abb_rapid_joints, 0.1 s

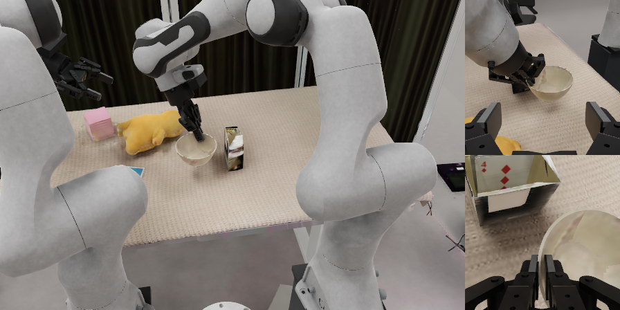R joints 8 39 27 -95 -19 96 103, 474 3 102, -41 -34 -85, -90 33 30, 5. L joints 26 29 -5 -98 -44 77 95, 523 246 255, -31 -87 -39, -94 34 0, 70. Camera -478 72 870, 74 -13 -66, -17 -99 0
T_ROB_R: MoveAbsJ [8.4,38.6,26.6,-94.6,-19.1,96.3,102.9], vmax, fine, tool0;
T_ROB_R: g_MoveTo 5.5;
T_ROB_L: MoveAbsJ [25.5,28.6,-5.1,-98.4,-44.3,76.7,95.2], vmax, fine, tool0;
T_ROB_L: g_MoveTo 69.9;

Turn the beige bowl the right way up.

T_ROB_R: MoveAbsJ [9.5,42.7,25.4,-91.8,-20.5,96.5,102.9], vmax, fine, tool0;
T_ROB_R: g_MoveTo 0.1;
T_ROB_L: MoveAbsJ [25.5,28.6,-5.2,-98.4,-44.3,76.7,95.2], vmax, fine, tool0;
T_ROB_L: g_MoveTo 69.6;
